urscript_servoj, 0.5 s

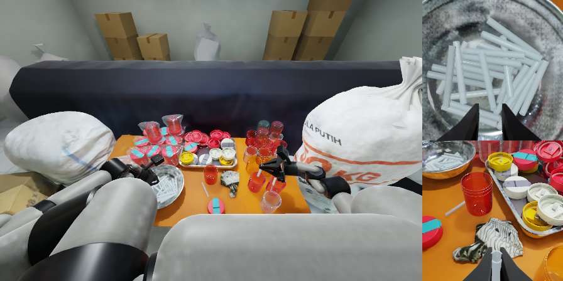R joints 30 41 16 -127 14 10 -66, 429 -157 199, 35 85 -39, 92 -39 -2, 6. L joints 21 77 5 -125 31 42 -31, 411 328 117, 29 -26 -92, -67 -74 -1, 18. Torso joints 292. Base. Camera 63 60 721, 72 1 -70, 0 -100 -1
servoj([0.5257, 0.7085, 0.2844, -2.2227, 0.2491, 0.1806, -1.1601]) # right
rq_move(237) # right
servoj([0.3578, 1.3450, 0.0877, -2.1753, 0.5323, 0.7410, -0.5336]) # left
rq_move(204) # left
set_torso([0.292])
set_base([0.000, 0.000, 0.0000])

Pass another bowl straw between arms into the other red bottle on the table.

servoj([0.5273, 0.7123, 0.2876, -2.2240, 0.2480, 0.1734, -1.1601]) # right
rq_move(255) # right
servoj([0.3348, 1.3012, 0.0058, -2.0555, 0.4079, 0.7083, -0.5670]) # left
rq_move(203) # left
set_base([0.000, 0.000, 0.0003])
